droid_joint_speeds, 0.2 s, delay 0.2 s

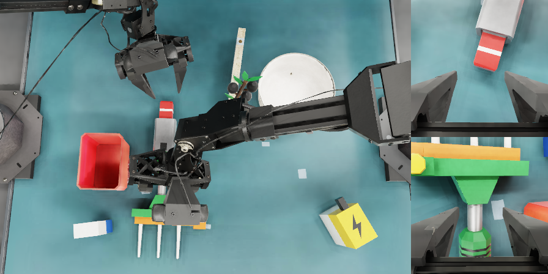R joints 5 38 -13 -150 -50 75, -117 99 47, -38 30 -88, 2 95 31, 46. L joints 33 20 18 143 -68 -51, 99 97 56, -56 -17 -81, -25 97 -4, 49. Camera -158 7 791, 20 0 -98, 1 -100 0

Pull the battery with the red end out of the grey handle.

[-0.01, 0.00, -0.01, 0.00, -0.01, 0.00, 0.27, -0.12, 0.10, -0.13, 0.20, -0.11, 0.01, 0.24]
